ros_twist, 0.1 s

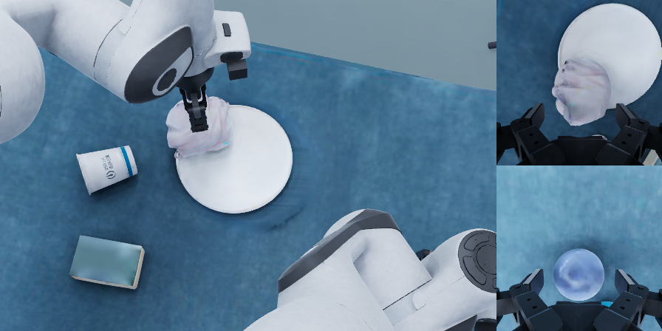R 326 -249 46, 0 -1 -100, -100 -1 0, 84. L 570 144 132, 0 0 -100, -93 -36 0, 85. Camera 141 -24 1003, 36 7 -93, 18 -98 0

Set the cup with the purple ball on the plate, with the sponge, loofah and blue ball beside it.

right_twist: {linear: {x: 0.000, y: 0.000, z: 0.000}, angular: {x: 0.00, y: 0.00, z: 0.00}}
right_gripper: {position: 0.081}
left_twist: {linear: {x: 0.000, y: 0.000, z: 0.000}, angular: {x: 0.01, y: 0.02, z: 0.00}}
left_gripper: {position: 0.085}
